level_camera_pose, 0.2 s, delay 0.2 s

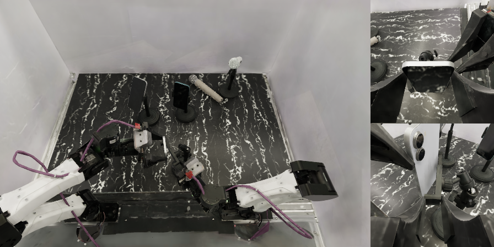R -14 746 303, -60 1 80, 80 -2 60, 25. L -65 686 340, 97 18 18, 16 14 -98, 71. Camera 939, 2 84 54, 100 -2 0
R496686326440501580580498560025 L484671335597518518516514402071

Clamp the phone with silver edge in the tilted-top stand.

R496692323435506576575490565000 L481669341594515531528519406030
